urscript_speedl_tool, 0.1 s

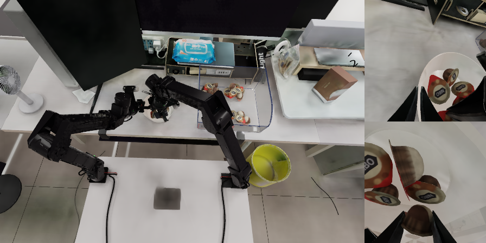R -119 850 478, -31 95 -2, 43 13 -89, 35. L -178 833 529, 38 59 71, 92 -32 -22, 5. Camera 890, 2 89 46, 100 -2 0

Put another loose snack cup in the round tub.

speedl(in_tool([0.003, 0.004, 0.003, 0.02, -0.02, -0.03]), a=5) # right
rq_move(121) # right
speedl(in_tool([0.000, 0.000, 0.000, 0.00, 0.00, 0.00]), a=5) # left
rq_move(255) # left
